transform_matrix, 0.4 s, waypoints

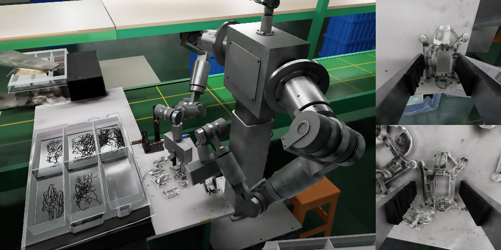R 297 -53 16, 0 0 -100, 34 -94 0, 56. L 218 163 57, -18 1 -98, -98 -9 18, 39. Camera 608 947 985, -28 -78 -56, -94 34 0
right matrix: 0.942 0.337 -0.003 0.297 0.337 -0.942 -0.002 -0.053 -0.003 0.001 -1.000 0.016; gripper: 0.056
left matrix: 0.091 -0.979 -0.181 0.218 -0.996 -0.094 0.009 0.163 -0.026 0.180 -0.983 0.057; gripper: 0.039

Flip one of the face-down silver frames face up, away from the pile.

right matrix: 0.941 0.337 -0.003 0.296 0.337 -0.941 -0.002 -0.053 -0.003 0.001 -1.000 0.016; gripper: 0.026
left matrix: 0.093 -0.979 -0.183 0.218 -0.995 -0.096 0.008 0.162 -0.025 0.181 -0.983 0.033; gripper: 0.026
